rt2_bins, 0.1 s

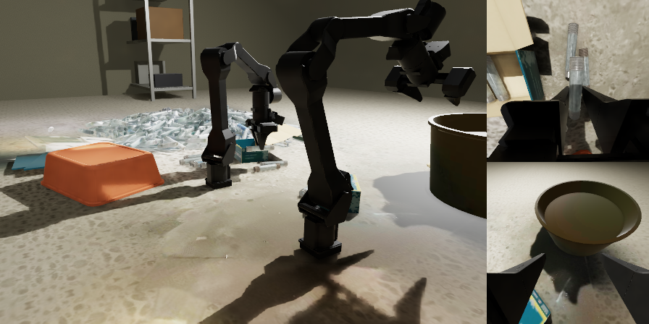R 351 -222 289, 76 1 -65, 2 -100 0, 86. L 216 320 80, -2 -6 -100, -26 -96 6, 17. Camera -483 -732 389, 49 82 -28, 86 -51 0

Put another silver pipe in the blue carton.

0 128 128 128 128 128 128 0 134 150 132 120 130 131 224
